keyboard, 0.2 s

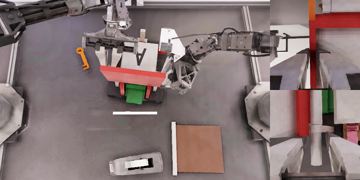R 100 695 244, -57 79 -25, 12 38 92, 25. L -68 641 250, -10 59 -80, 99 0 -13, 8. Camera 798, 1 96 30, 100 -1 0

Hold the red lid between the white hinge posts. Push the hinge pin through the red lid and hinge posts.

L> f1 s2 i2 x8
